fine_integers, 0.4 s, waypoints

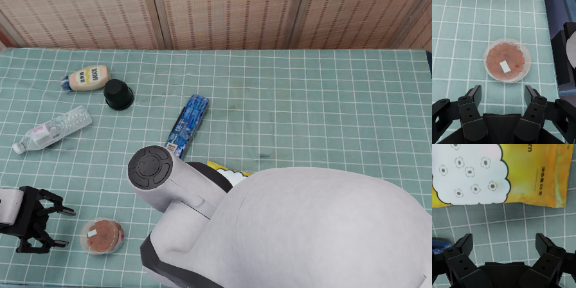R 293 80 81, 3 -1 -100, -99 16 -3, 85. L 233 350 84, -8 -49 -87, -100 3 7, 60. Camera 141 -27 850, 37 3 -93, 2 -100 -3
29282,7974,8148,-20196,23807,-454,8499,23286,34996,8445,18955,-19141,4179,5976

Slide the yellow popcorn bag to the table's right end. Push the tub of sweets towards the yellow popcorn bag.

28912,7866,2813,-20412,23871,-12,8499,22457,35343,4459,18891,-19150,3619,6000
